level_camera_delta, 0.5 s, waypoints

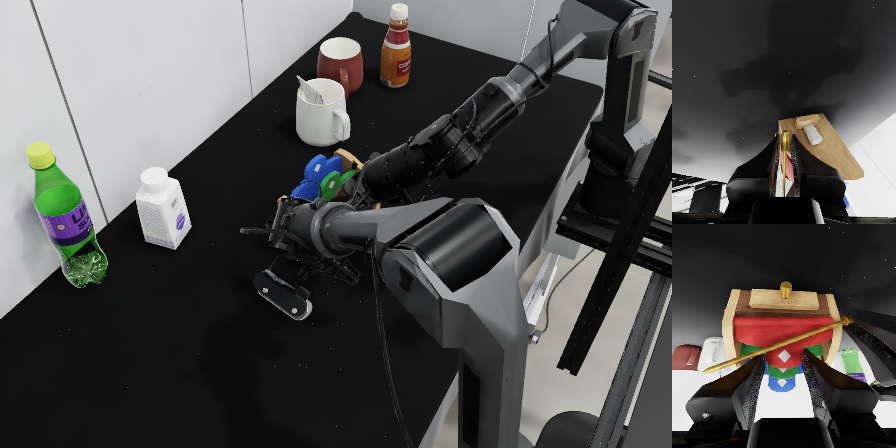R 20 689 727, -56 74 37, -55 0 -83, 44. L -25 732 642, 7 83 55, -81 -27 52, 12. Camera 787, 0 72 70, 100 0 0

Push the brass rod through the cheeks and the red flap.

R500500500500500500496 L503496503501499498515
